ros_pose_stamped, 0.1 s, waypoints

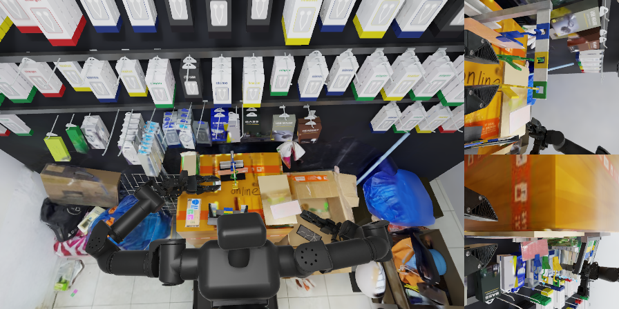R 264 -355 7, 51 86 0, 0 0 100, 31. L 379 87 148, 17 -95 -26, -98 -18 0, 30. Camera -81 25 1275, 48 -1 -88, -1 -100 0
right_pose: {position: {x: 0.2641, y: -0.3550, z: 0.0075}, orientation: {x: 0.187, y: 0.682, z: 0.683, w: 0.184}}
right_gripper: {position: 0.0315}
left_pose: {position: {x: 0.3794, y: 0.0872, z: 0.1478}, orientation: {x: 0.609, y: -0.509, z: 0.468, w: 0.388}}
left_gripper: {position: 0.0302}

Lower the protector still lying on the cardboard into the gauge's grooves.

right_pose: {position: {x: 0.2704, y: -0.3477, z: 0.0098}, orientation: {x: 0.185, y: 0.680, z: 0.685, w: 0.185}}
right_gripper: {position: 0.0320}
left_pose: {position: {x: 0.3795, y: 0.0872, z: 0.1478}, orientation: {x: 0.609, y: -0.508, z: 0.468, w: 0.389}}
left_gripper: {position: 0.0311}
